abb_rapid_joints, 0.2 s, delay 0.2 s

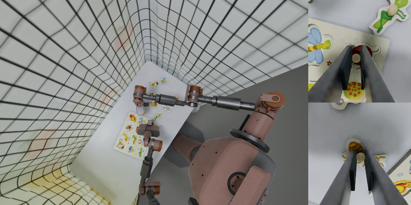R joints 154 -108 -108 -34 9 100 164, 546 -59 19, 0 -1 -100, -67 74 0, 11. L joints -114 -96 152 -99 -18 93 -6, 422 12 26, 16 -31 -94, -89 -46 0, 11. Camera 398 -6 1213, 7 -11 -99, -83 -57 0
T_ROB_R: MoveAbsJ [154.3,-108.4,-108.0,-34.2,8.7,99.9,163.5], vmax, fine, tool0;
T_ROB_R: g_MoveTo 10.8;
T_ROB_L: MoveAbsJ [-113.6,-95.8,152.5,-98.7,-17.7,93.4,-5.9], vmax, fine, tool0;
T_ROB_L: g_MoveTo 10.6;

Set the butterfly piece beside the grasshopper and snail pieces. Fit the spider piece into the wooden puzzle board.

T_ROB_R: MoveAbsJ [153.9,-107.8,-107.9,-39.3,8.8,104.1,164.2], vmax, fine, tool0;
T_ROB_R: g_MoveTo 77.9;
T_ROB_L: MoveAbsJ [-113.7,-95.9,152.4,-98.5,-17.7,93.4,-5.4], vmax, fine, tool0;
T_ROB_L: g_MoveTo 77.6;
